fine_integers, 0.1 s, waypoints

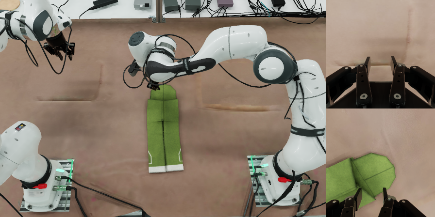R 417 7 108, 4 -23 -97, 88 -45 14, 42. L 514 453 211, -1 0 -100, -3 -100 0, 42. Camera -233 20 1125, 45 -2 -89, -3 -100 1
41718,693,10828,24999,15081,-1230,4229,51412,45341,21135,31373,-523,-95,4170

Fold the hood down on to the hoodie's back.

45053,-123,9416,23485,19671,-746,4241,51411,45332,21130,31458,-548,-79,4207
